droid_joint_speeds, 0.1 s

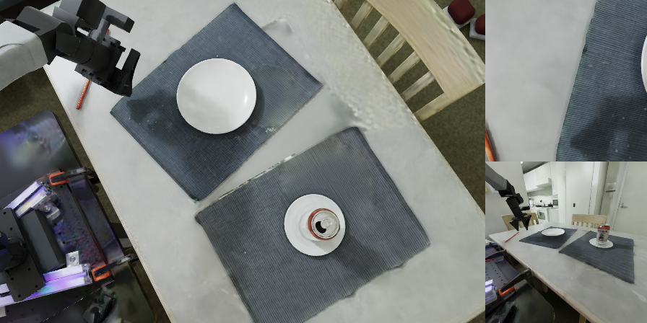R joints 33 123 97 -49 6 2, 371 223 75, 28 5 -96, 49 -87 10, 74. Camera 469 -217 836, 9 18 -98, 86 -50 -1

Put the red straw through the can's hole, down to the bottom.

[0.35, 0.56, 0.95, -0.58, -0.18, -0.04, 0.01]
